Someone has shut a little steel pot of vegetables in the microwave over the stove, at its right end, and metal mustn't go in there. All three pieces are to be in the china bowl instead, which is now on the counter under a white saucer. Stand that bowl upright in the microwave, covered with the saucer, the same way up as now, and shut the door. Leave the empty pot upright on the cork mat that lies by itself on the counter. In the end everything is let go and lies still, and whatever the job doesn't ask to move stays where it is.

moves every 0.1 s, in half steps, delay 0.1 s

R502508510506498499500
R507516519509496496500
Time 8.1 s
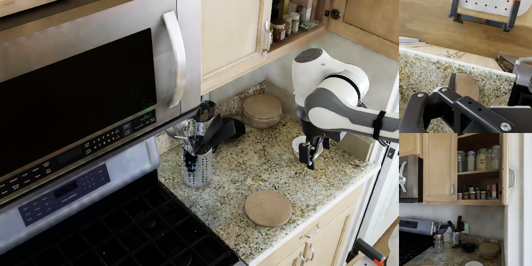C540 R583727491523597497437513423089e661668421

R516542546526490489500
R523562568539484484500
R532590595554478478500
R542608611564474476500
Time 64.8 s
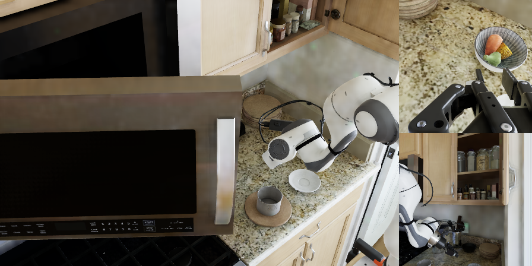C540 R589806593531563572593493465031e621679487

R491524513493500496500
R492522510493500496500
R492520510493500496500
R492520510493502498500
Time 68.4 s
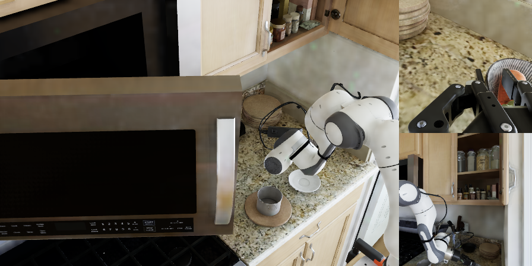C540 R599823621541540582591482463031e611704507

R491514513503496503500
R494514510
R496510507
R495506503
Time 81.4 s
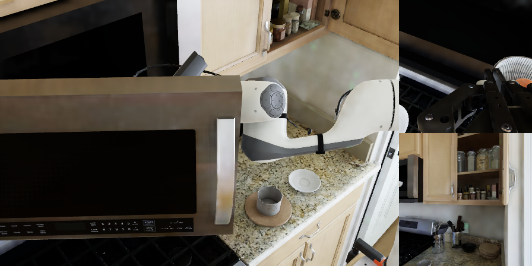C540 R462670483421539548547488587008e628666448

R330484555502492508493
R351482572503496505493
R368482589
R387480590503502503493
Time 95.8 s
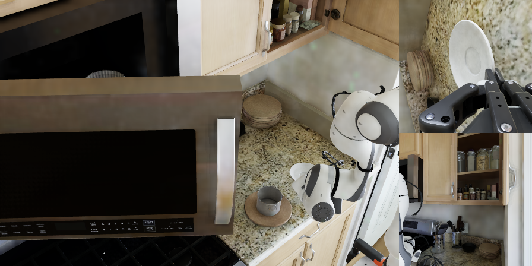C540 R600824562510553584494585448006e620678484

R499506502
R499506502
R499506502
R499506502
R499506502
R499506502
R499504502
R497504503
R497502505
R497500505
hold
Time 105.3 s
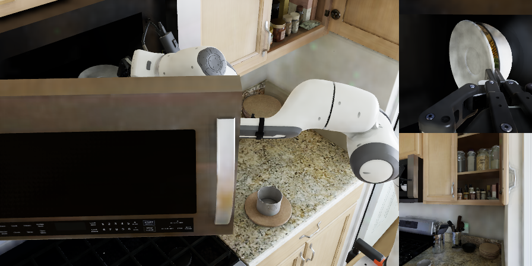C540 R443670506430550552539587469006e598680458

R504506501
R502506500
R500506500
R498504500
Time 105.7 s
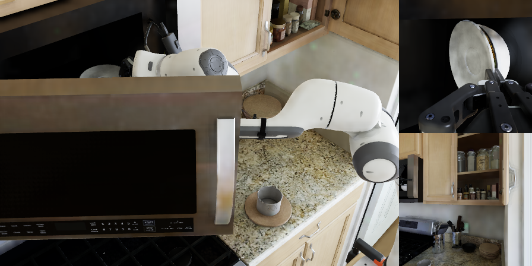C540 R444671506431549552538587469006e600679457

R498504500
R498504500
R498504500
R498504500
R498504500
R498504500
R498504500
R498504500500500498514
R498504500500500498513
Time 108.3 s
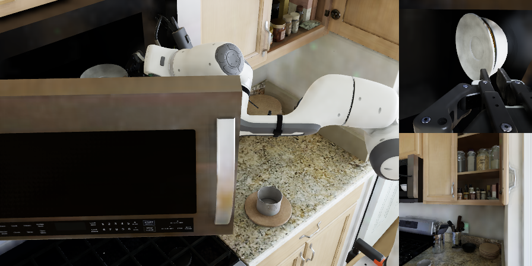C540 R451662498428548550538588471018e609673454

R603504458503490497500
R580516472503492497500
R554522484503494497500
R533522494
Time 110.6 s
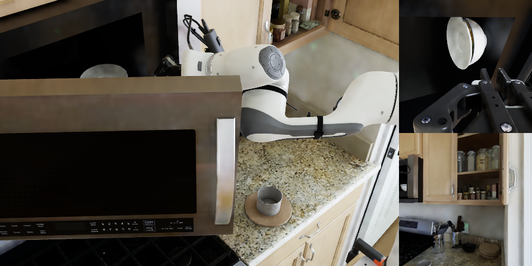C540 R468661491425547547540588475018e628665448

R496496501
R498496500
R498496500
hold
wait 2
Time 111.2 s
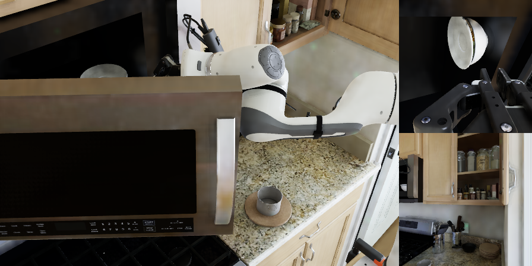C540 R467661491425547547540588475018e628665448

hold
R511500495
R522498490
R554496476500496502500
R585494462502494501500
R632496444502492501500
R671500433502490501500
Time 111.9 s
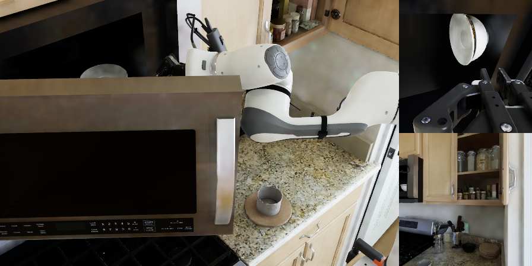C540 R470659488424546545539589476018e633665446

R695504424502488501500
R709510419502488501500
R706516407502488501492
R697522397502488501492
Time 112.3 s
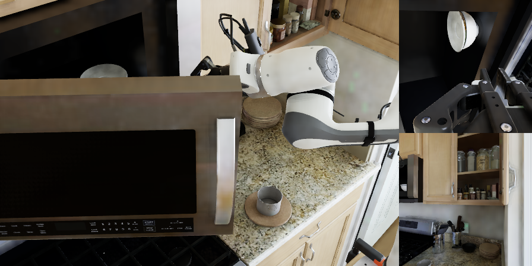C540 R492654477420543542538590479017e654664439

R674528378500490500490
R652532365500492498500
R621532348500494498493
R594530340
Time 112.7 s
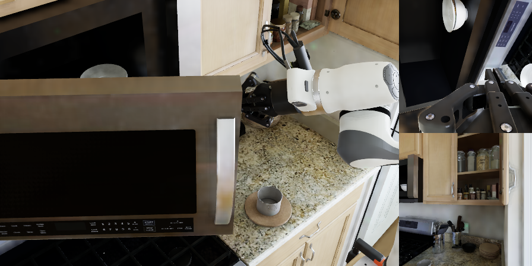C540 R514653457417541537538591484006e677670434

R570530336496500499495
R556528337
R545522340495502497500
R539516344495504497500
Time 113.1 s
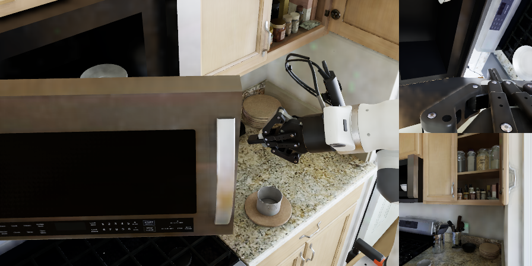C540 R523655430415541534539591486000e685675429

R519506353496504499500
R498502362494506500500
R461500386494506500500
R427500405494508500500
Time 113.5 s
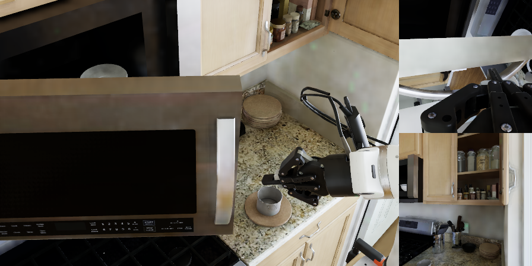C540 R527657404415541533539591487000e684676424

R402498428494508500500
R388496441496508499500
R404492479496508499500
R428490510496508499500
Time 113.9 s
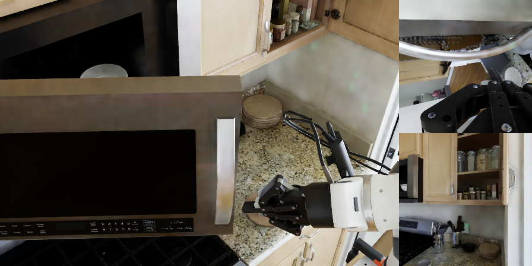C540 R515658390415542533540591487000e672672419

R462488545496508501500
R489488565497508503500
R506490591499508504500
R516492612501506504500
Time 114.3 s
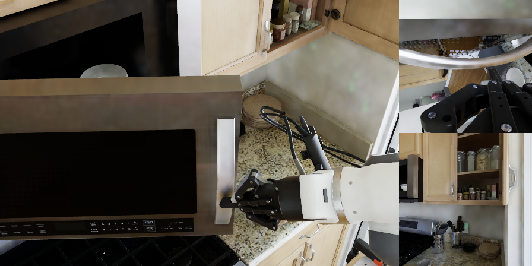C540 R507658395416544533540590483000e664669420

R518498644503508503500
R518504664504508501500
R517508673502508501500
R515512674502508500500
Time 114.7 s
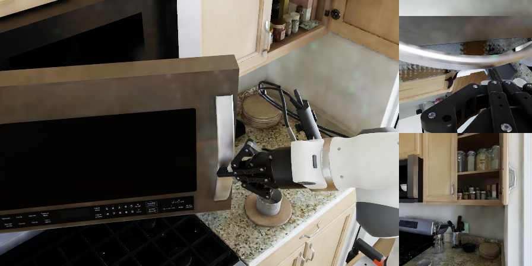C540 R506655414417543536539590482000e667669423

R507514669502506500500
R502514664502506500500
R494514658
R487514654500504500500
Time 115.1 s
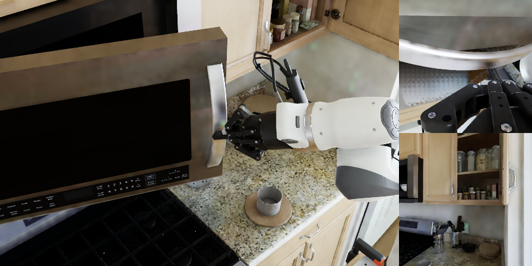C540 R505655440419542540538591481000e668668427

R474514653
R466514651500504500500
R455514651
R447510651500504498500
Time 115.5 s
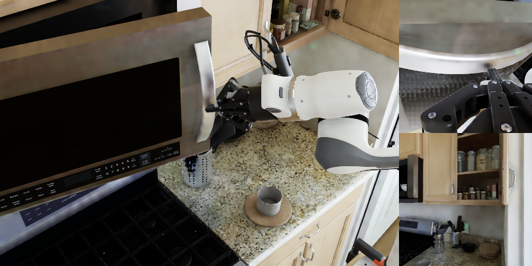C540 R501656464420542542537591480000e664666431

R439504645500504498500
R436500638500504500500
R438498615
R444496597500502500500
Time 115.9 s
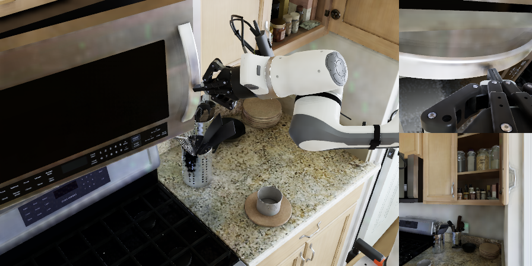C540 R493658486421542545537591479000e655664437

R455496569
R465492550
R475492533
R482494527500500502500
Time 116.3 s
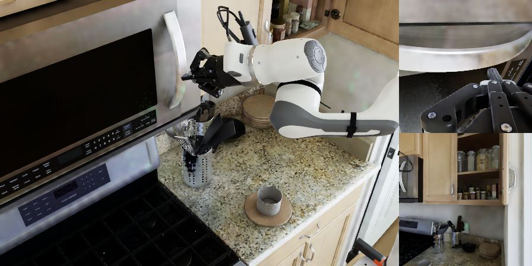C540 R487658497422543545537590479000e647663442

R490496517
R495498512
R500498506
R501498506
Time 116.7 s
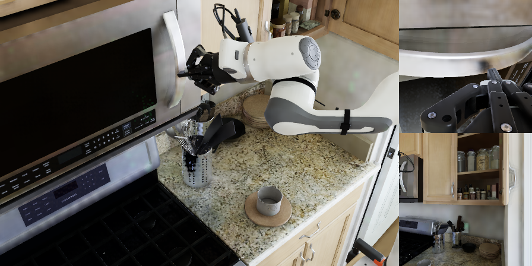C540 R485657499422542545536591478000e644663443

R501498506
R501500506
R501500504
R501500504
R501500504
R501500504
R501500504
R501500504
R501500504
R510500500
R519500493
R544500479
R567500465
R597500443
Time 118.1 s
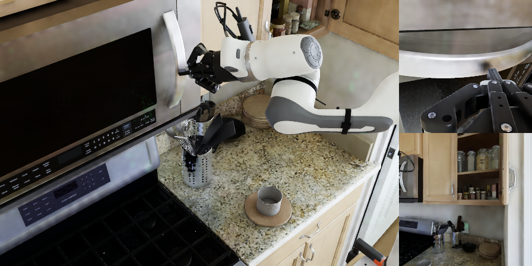C540 R486656499421541546536591479000e646663442

R619500425
R621502422497500497514
R618510427497502495506
R595516443497502495540
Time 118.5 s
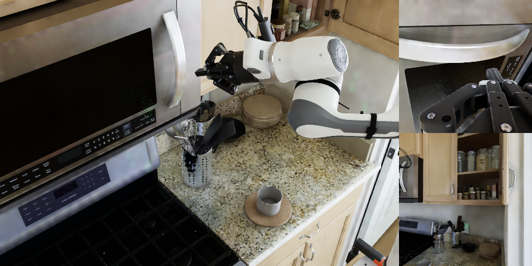C540 R498652492420540546534592480007e657664438

R572522457499502494540
R547528472497502495540
R528530481496502493536
R516528484496502493527
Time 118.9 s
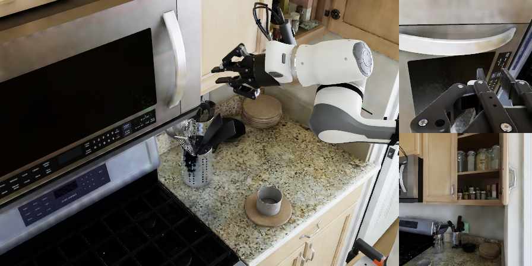C540 R507651488420539546534592480031e666666434

R513524484497500495519
R513520484497500495510
R513518484
R513516486
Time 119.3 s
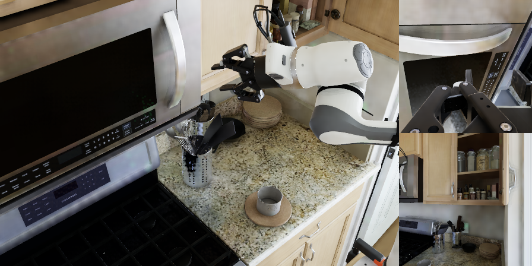C540 R507653487421541546535591479054e666666434

R510508491
R507504494
R504502499
hold
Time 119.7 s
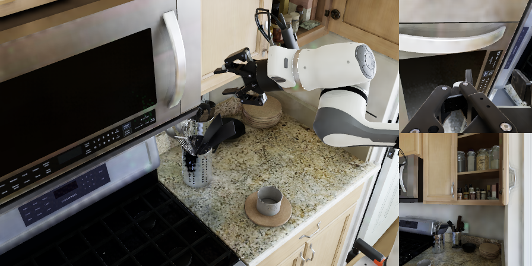C540 R509654486422542545537591479054e668667434

hold
hold
hold
hold
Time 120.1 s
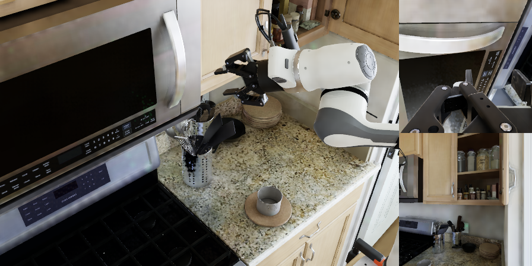C540 R509655486422543545537590479054e668667433

hold
hold
hold
hold
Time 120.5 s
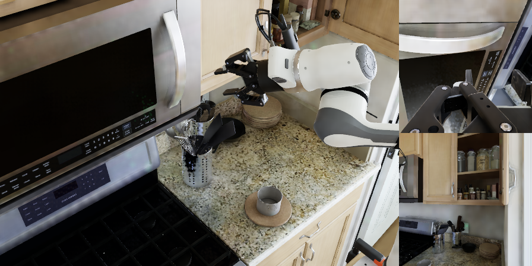C540 R509655486422543545537590479054e668667433

hold
hold
hold
hold
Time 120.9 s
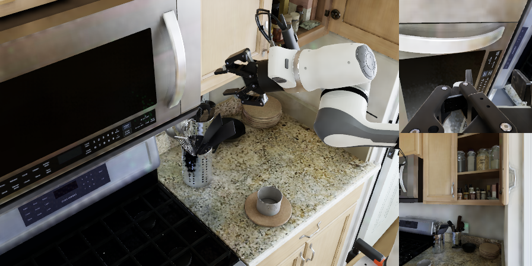C540 R509655486422543545537590479054e668667433

hold
hold
R498496500
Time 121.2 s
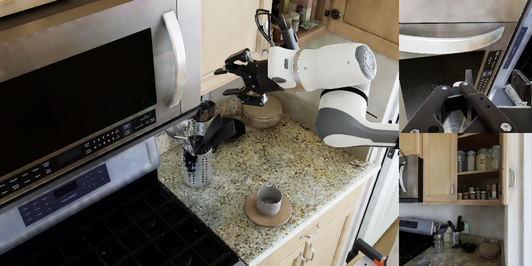C540 R509655486422543545537590479054e668667433

R498496500
R498496500
R498496500
done
